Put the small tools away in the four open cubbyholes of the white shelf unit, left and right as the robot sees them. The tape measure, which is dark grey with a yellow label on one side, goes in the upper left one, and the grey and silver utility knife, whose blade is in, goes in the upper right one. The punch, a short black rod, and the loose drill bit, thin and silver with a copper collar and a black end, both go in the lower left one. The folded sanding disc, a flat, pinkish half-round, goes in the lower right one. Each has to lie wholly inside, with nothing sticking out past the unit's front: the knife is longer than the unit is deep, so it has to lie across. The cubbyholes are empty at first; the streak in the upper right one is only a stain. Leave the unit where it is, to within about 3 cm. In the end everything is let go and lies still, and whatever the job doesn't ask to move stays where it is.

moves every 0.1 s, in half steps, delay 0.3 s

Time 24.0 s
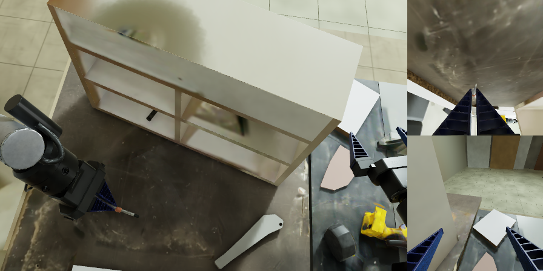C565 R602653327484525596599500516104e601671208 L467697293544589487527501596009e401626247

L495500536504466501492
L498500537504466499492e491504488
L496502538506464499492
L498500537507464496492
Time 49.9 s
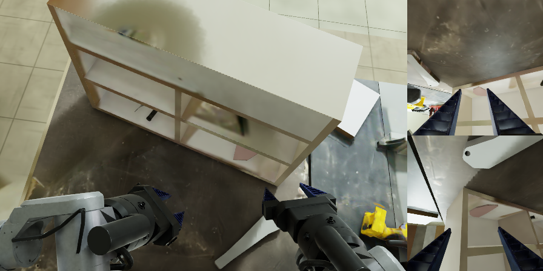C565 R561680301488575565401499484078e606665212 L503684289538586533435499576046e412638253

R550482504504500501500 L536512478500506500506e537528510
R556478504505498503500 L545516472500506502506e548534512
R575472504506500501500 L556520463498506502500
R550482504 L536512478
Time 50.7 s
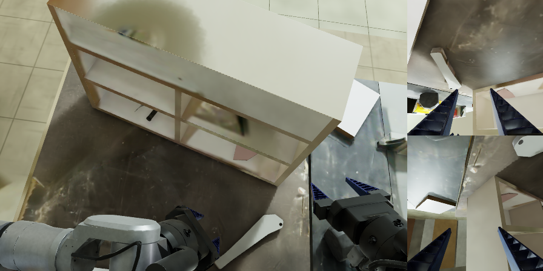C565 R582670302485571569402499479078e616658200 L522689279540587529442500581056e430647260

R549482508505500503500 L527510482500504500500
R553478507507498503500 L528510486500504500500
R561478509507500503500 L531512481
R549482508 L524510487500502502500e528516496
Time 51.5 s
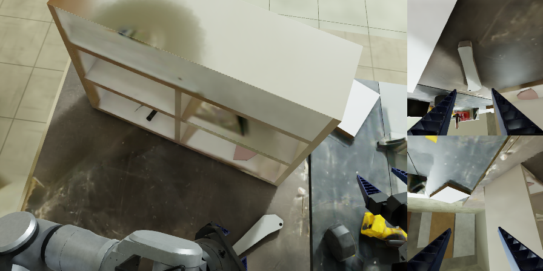C565 R603662305482566573403499477078e620655196 L535693270541587526446500584059e443652261

R519494502502500500500
R517494502
R513496503502498502500
R513496503
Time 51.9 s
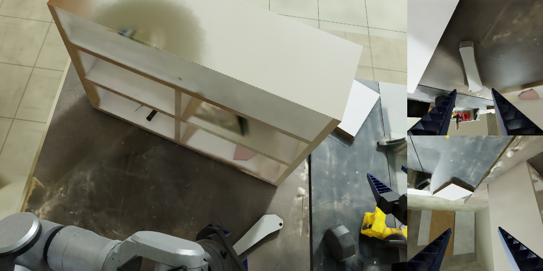C565 R607660306481564575403500476078e620654196 L535693271541587527446500584059e443653261

R513496501
R511494502
R509494502
R502498502
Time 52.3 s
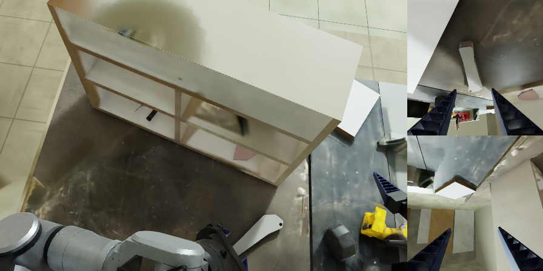C565 R610659306480563575403500475078e620654196 L535693271541587527446500584059e443653261

hold
hold
hold
L504516499
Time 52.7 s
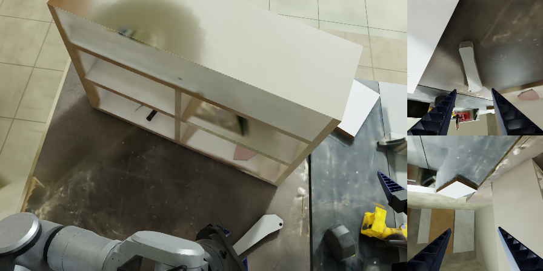C565 R611658306481563575403500475078e621653196 L535693271541587527446500584059e443653261

L508534500
L508542498
L506536499
L506530499
L504518499
L503514497e499516488
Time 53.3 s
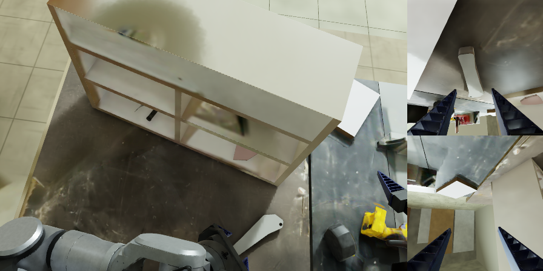C565 R611658306480563575403500475078e621653196 L537700271541587527446499584059e443655259

L504514499e499516488
L502516500
L502512502
L503514497
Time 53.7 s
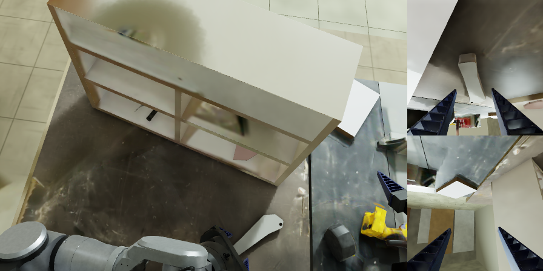C565 R611658306480563575403500475078e621653196 L538703271541587526446499584059e444658258

L504512499
L502512500
L502506500
hold
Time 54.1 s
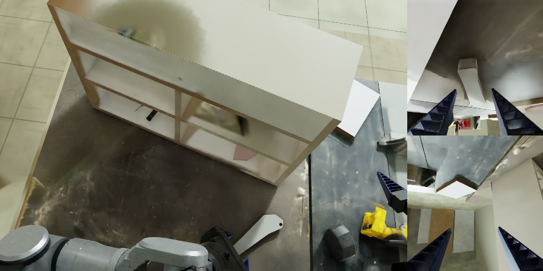C565 R611658306480563575403500475078e621653196 L538705271541587527446500584059e444659257

hold
hold
hold
L500500498500502500460
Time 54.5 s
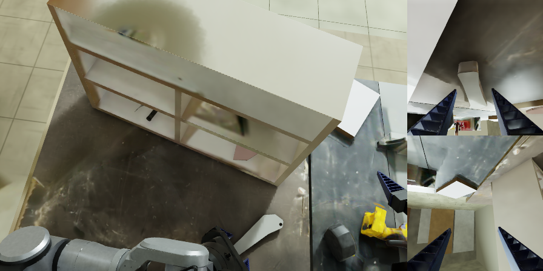C565 R611658306480563575403500475078e621653196 L539706271541587527446500584059e444659256

L500500498500502500460
L498500500500500500460
L498500500500500500470
L498500500500500500470
L500500500500500500470
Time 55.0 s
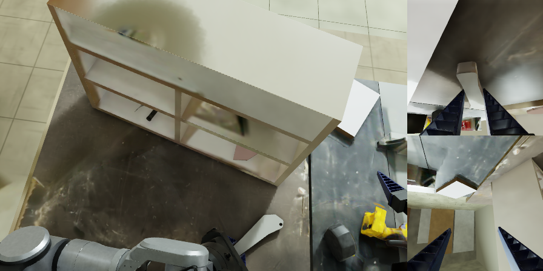C565 R611658306480563575403500475078e621653196 L539706271541587526447500585031e444659256

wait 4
L500476500
L498450500
L494418518505496493490
L484406530510494488490
L471408547513492485490
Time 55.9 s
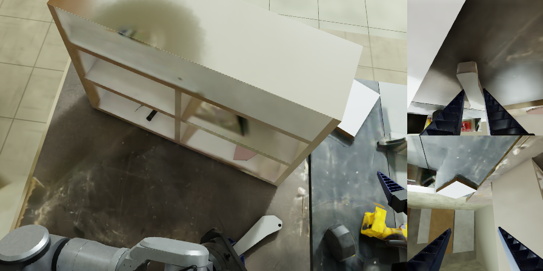C565 R611658306480563575403500475078e621653196 L538702271540588526447500585031e443657258

L462414553515490483490e450488495
L459418558516488480490e444494488
L459420556516488480490
L457418558516488480490
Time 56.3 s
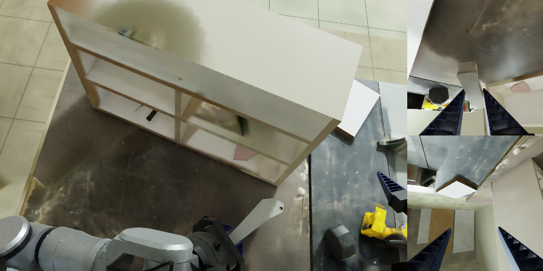C565 R611658306480563575403500475078e621653196 L532685279547582534442499581031e437653259

L457420556516490478490
L463432547512490481490
L468442540509492486490e471504480
L484466522507496492490e489508486
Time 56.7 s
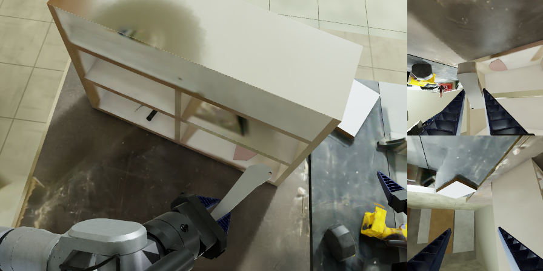C565 R611658306480563575403500475078e621653196 L524669290554570547436499577031e427651256

L494488510
hold
hold
hold
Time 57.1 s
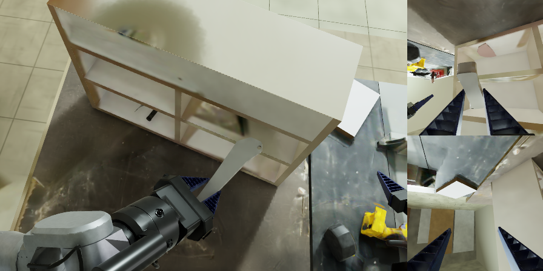C565 R611658306480563575403500475078e621653196 L520662295556565552433500574031e422650254

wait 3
L518500525
L535504548
L542506561
L542508561
L542506561
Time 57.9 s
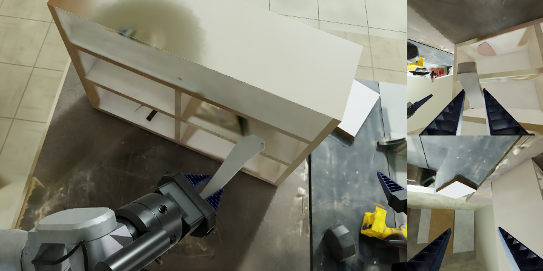C565 R611658306480563575403500475078e621653196 L523662299557564552433500574031e425650255

L527504539e535506511
L527504539e537508508
L534504552
L537504559
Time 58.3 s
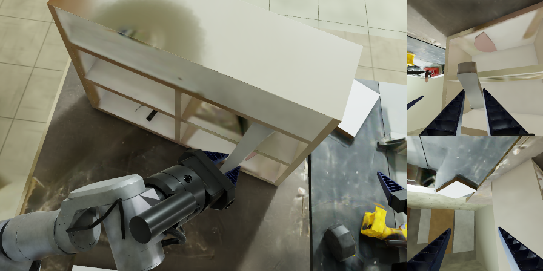C565 R611658306480563575403500475078e621653196 L531664310557564552433499574031e433650260

L527504541
L521504532
L521502532
L520504528
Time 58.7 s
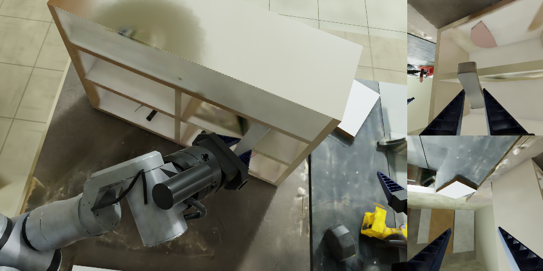C565 R611658306480563575403500475078e621653196 L537665319557564552433500574031e440650262

L517502523
L514502517
L511500514e518504500
L508506507e514508497
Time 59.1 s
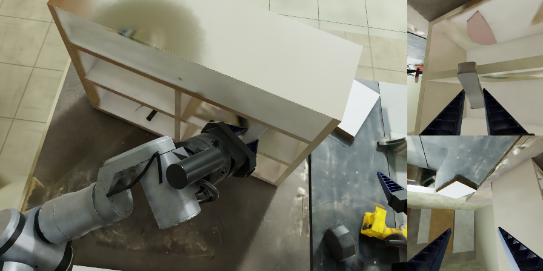C565 R611658306480563575403500475078e621653196 L541666325556564552433500574031e444649263

L503510505
L499514506
L499518506
L499520504
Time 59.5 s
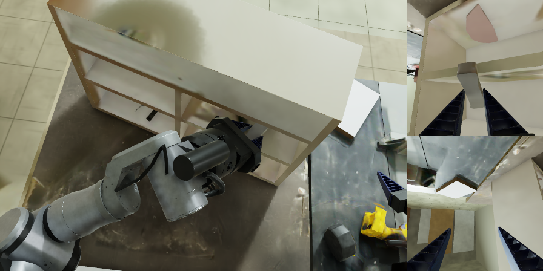C565 R611658306480563575403500475078e621653196 L543666327557564552433500574031e447649264

L498516502
L496512501
L496510501
L496508499
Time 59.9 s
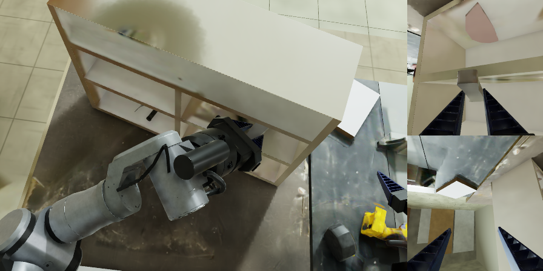C565 R611658306480563575403500475078e621653196 L544667328557563552433500574031e447650263

L498508498
L498508498
L498508500
L498506500
L498504500
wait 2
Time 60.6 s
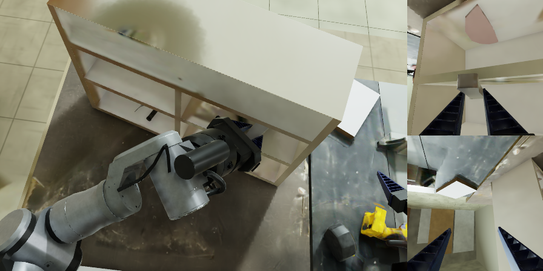C565 R611658306480563575403500475078e621653196 L543668328557564552433500574031e447650263

hold
L500502498500500500526
L500502498500500500526
L500498500500500498521
L502492502
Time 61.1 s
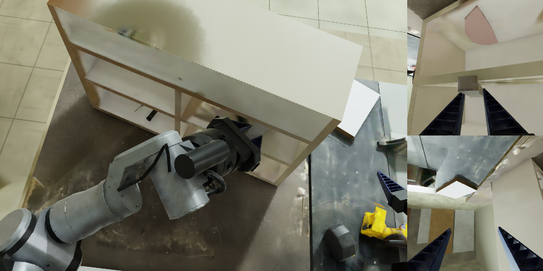C565 R611658306480563575403500475078e621653196 L543669328557564552433500574034e447650263

L502492502
L500496502
L500496502
L483496489
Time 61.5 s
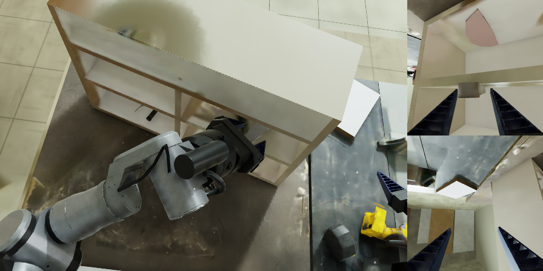C565 R611658306480563575403500475078e621653196 L543669327557564551433500574055e447650263

L464498477
L455502471
L455500471
L454500494500490500500
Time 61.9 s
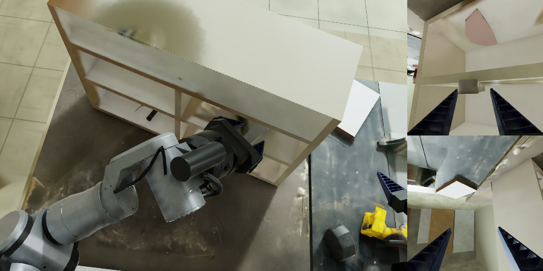C565 R611658306480563575403500475078e621653196 L540668326557564552433500574055e444651262

L454500514500482500500
L457502528498478502500
L458502534498476500500e511514494
L476500524500484500500e513514493
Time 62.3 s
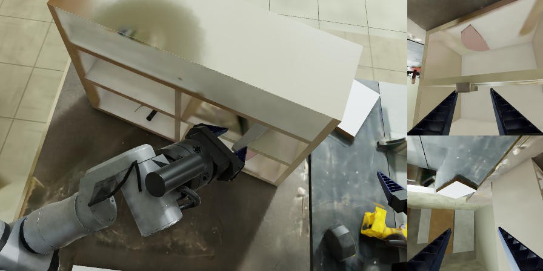C565 R611658306480563575403500475078e621653196 L530668324554564555428500569055e438653259

L483504518500484500500
L480502523500482500500
L484504520498484500500
L487502517498488500500
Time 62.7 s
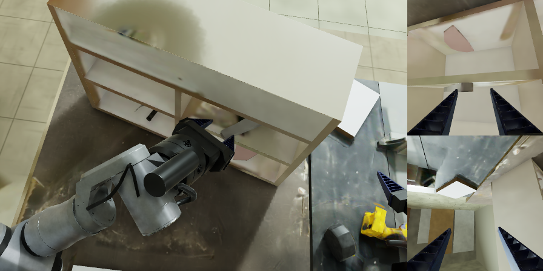C565 R611658306480563575403500475078e621653196 L524668330545564563419500558055e439654259

L496502509500494500500
L495502507500494500500
L496502509500494500500
L494504510498494500500
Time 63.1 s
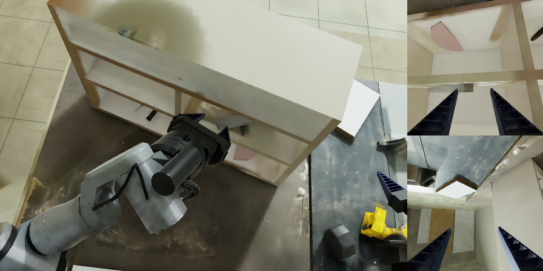C565 R611658306480563575403500475078e621653196 L521668333539564566414500551055e440654259

L496504509498492500500
L496502509500492500500
L496502509500494502500
L497502505
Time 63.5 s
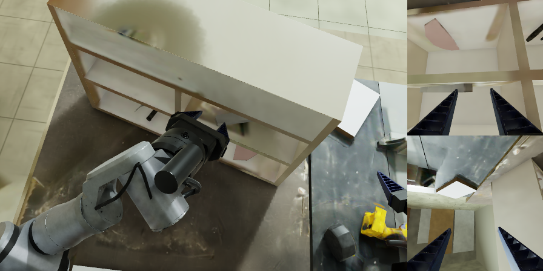C565 R611658306480563575403500475078e621653196 L519668335536564568411501546055e441654259

hold
L503502497
L503502497
L504502499
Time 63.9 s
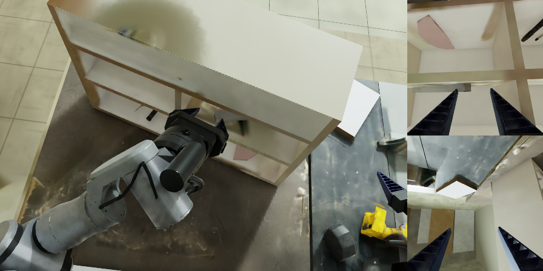C565 R611658306480563575403500475078e621653196 L519668337533564569410500543055e442654260

hold
hold
hold
hold
L489492476
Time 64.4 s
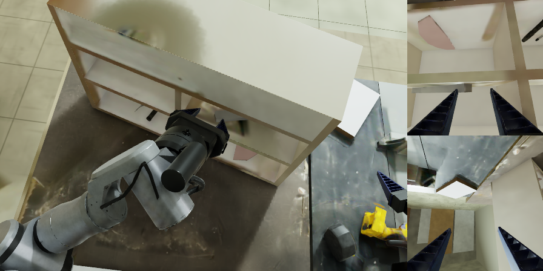C565 R611658306480563575403500475078e621653196 L519668336533564569410500544055e442654259

L475482452
L474478438
L477480433500502498500
L486488456
L515500464498508502505
L540508457495512505505
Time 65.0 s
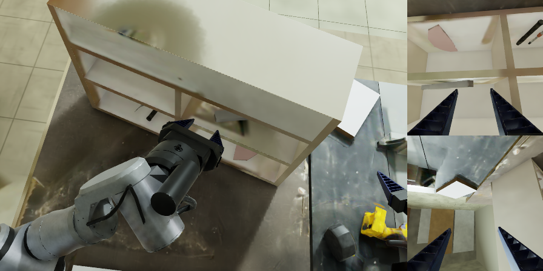C565 R611658306480563575403500475078e621653196 L515665325534565568410500544055e439655258

L535506464497510503500
L537506472497510503507
L551514469495514503507
L561516462495518503500
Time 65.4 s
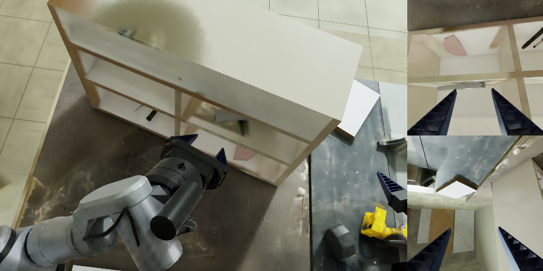C565 R611658306480563575403500475078e621653196 L520665317536567565413499549059e440656258

L560516465495516503506
L561516462495516503506
L561516462495518503500
L560516465495518503507
